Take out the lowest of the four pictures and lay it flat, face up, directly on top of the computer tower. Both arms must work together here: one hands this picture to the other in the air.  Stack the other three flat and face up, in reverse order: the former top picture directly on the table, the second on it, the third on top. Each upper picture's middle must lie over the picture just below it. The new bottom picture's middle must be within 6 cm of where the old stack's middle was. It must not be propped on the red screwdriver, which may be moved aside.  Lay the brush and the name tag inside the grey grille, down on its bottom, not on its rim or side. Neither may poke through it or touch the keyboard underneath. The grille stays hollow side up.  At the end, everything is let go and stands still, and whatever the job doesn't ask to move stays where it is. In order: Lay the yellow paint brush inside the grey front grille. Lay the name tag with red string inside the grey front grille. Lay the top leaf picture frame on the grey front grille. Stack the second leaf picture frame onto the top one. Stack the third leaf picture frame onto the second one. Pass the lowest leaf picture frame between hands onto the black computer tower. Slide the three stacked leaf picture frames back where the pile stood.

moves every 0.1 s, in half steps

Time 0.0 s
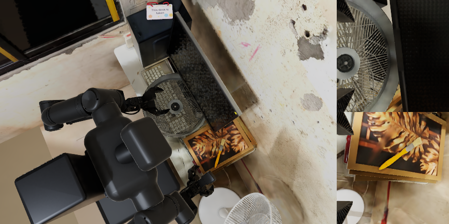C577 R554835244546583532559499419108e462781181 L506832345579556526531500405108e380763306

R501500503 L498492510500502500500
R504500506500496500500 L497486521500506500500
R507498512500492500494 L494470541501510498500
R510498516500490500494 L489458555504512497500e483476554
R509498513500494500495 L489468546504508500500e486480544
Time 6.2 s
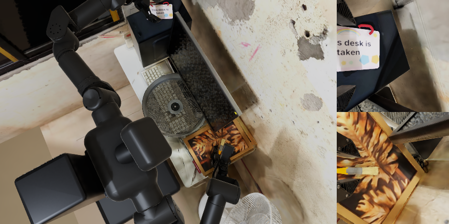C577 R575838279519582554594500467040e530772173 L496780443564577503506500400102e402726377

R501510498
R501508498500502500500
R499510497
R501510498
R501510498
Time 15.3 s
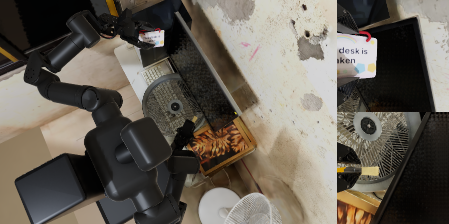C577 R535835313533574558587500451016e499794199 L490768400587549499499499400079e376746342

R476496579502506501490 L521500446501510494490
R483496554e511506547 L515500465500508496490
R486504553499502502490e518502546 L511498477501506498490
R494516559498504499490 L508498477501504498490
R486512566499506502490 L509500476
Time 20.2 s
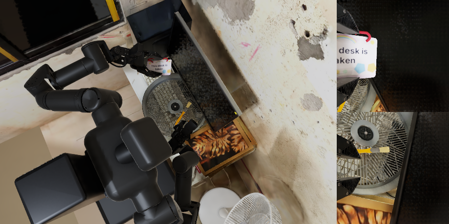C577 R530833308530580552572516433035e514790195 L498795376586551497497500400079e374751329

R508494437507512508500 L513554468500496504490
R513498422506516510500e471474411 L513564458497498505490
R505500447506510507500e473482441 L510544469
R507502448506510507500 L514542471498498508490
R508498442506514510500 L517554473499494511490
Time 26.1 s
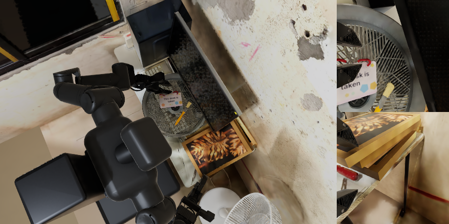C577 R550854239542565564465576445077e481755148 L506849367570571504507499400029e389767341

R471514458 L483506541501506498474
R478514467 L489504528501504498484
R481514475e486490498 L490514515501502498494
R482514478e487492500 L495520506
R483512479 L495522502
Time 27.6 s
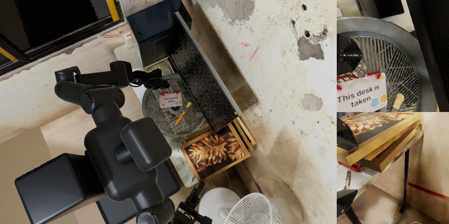C577 R547854234541565564464576445078e479751147 L504856373571570503504500400004e390768342

R491512491
R491512491
R491512491
R491512491
R491512491
R491512491
R493506492
R496500494499500502500
R499492497506498496494
R502484501512498493494
R502484501521496488487
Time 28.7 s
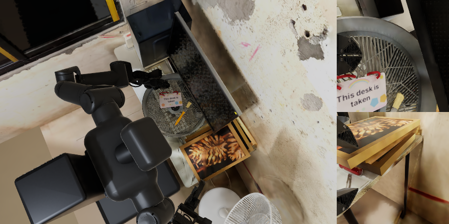C577 R547851234543559568468581450072e479751146 L504856373571570503504500400004e390768342

R502488501527494484490
R500496496527494484485
R500494500527494484490
R501494503528494482486
R502494505528496482490
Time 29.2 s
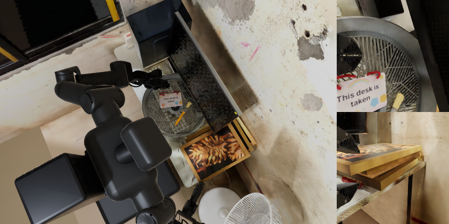C577 R548848234546532583484595472053e480755149 L504856373571570503504500400004e390768342

R506498512530498483490
R509498518529498485494
R508502515518498491500
R509502513512500493500
R505498513512500494500
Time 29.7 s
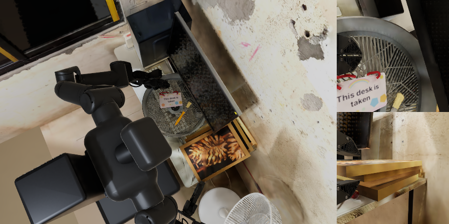C577 R549848236548512587495599490045e482765154 L504856373571570503504500400004e390768342

R504500515512500494500
R505498513512500494500
R504500511511500496500
R504500511509500495500
R504500511509500495500
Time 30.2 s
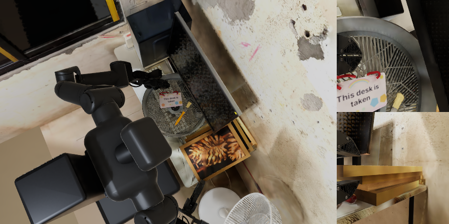C577 R550847238548502588499600498045e483770158 L504856373571570503504500400004e390768342

R503498508506500496460
R500500504503498499460
R499498502502498501464
R499500502502500501481
R499500502500500500481e494504504
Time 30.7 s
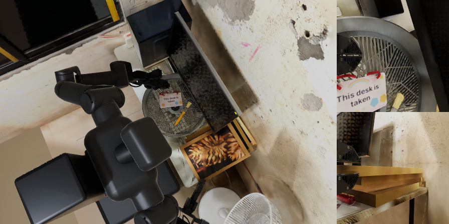C577 R551847239548500588500600500020e484771159 L504856373571570503504500400004e390768342

R499500502500500500481
hold
hold
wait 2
R494494499
R491490496
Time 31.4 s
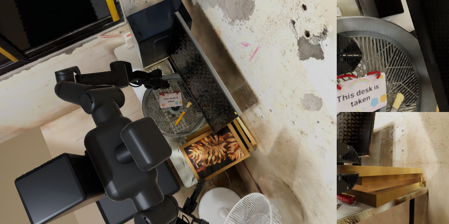C577 R550847239548500588500600500020e482770159 L504856373571570503504500400004e390768342

R472478489503500499490
R459468483
R441468485
R433472488503500499490
R435476493
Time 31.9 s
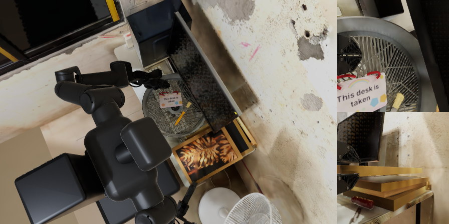C577 R537842235548500588500600500020e475764155 L504856373571570503504500400004e390768342

R435480502
R433482510
R424484515e446484512
R450488512e461492512
R460490519
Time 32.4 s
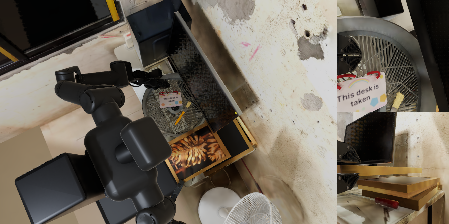C577 R522840237548500588500600500020e464760157 L504856373571570503504500400004e390768342

R454488531
R435488540
R439490549
R448492557
R453490562
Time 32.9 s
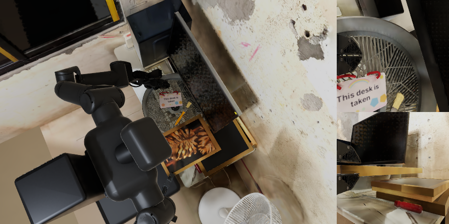C577 R509839248548500588500600500020e456759161 L504856373571570503504500400004e390768342

R472490540
R478490542
R473492556
R463490573
R479490550
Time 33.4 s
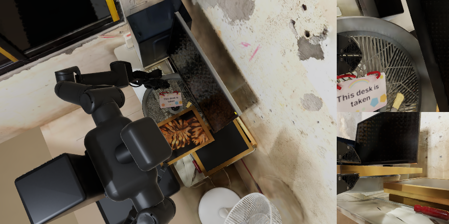C577 R501839260548500588500600500020e451761167 L504856373571570503504500400004e390768342

R483492545
R480498546
R476496551
R485496535e510518507
R490500526e519520502
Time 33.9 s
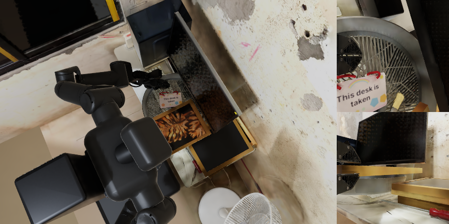C577 R497840269549500587500600500020e449764171 L504856373571570503504500400004e390768342

R488504525
R489504523
R493502519
R497498512e516514499
R500500509e522514495
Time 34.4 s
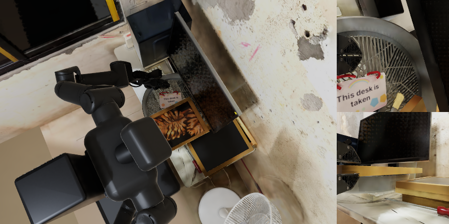C577 R495842272549500587500600500020e451767173 L504856373571570503504500400004e390768342

R498502510
R496504509
R498504508
R499502506
R499502506e519514498
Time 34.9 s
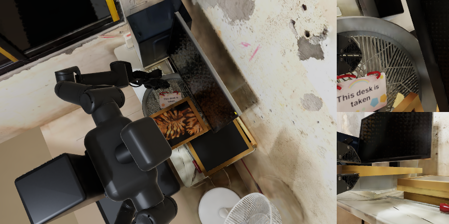C577 R494844273549499587500600501020e453769173 L504856373571570503504500400004e390768342

R499500506503500499524e518510495
R497498505501500498524
R498498504501500498521
R497498501500500500509
hold
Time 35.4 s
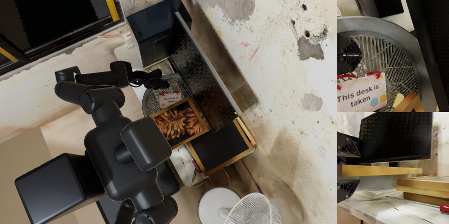C577 R494844274549499587501600501042e454770173 L504856373571570503504500400004e390768342

hold
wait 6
R494500488
R488500479
R491500458
R497500441496500503500
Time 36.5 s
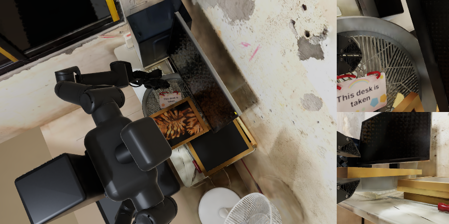C577 R493843268549499587500600501043e455768170 L504856373571570503504500400004e390768342

R517496433491500505500
R529490434489502504500
R529492449492502503500
R536492457491502505500
R551490458490502506500
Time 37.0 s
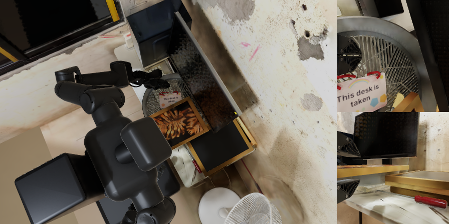C577 R500842255550508586496600493043e459759160 L504856373571570503504500400004e390768342

R561486456488502506500
R563490461485500508500
R566494465482500509500
R560494471486502507500
R563498479482502509506
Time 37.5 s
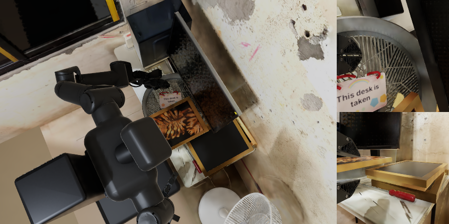C577 R515841246550524583487597480043e467751150 L504856373571570503504500400004e390768342

R568506483478500514506
R565500489482500509500
R563504492482500509505e524488487
R567510494478502514500e525492490
R567504494480502510500
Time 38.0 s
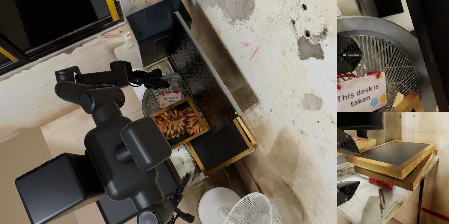C577 R531844243547546575475589462051e475747146 L504856373571570503504500400004e390768342

R566502496480500508505
R573508495477500511500
R570502498480500508500
R563502503486500507505
R554510503488500507505
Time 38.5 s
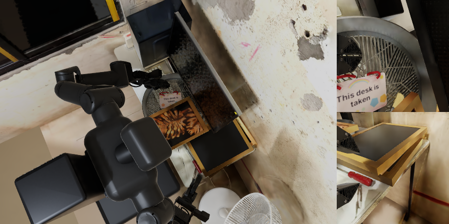C577 R545847242541563565465577447057e484749145 L504856373571570503504500400004e390768342

R553508505488500506500
R538506505492500503500e512522508
R531508506495500502500e505522509
R527512504495502502500
R524510505
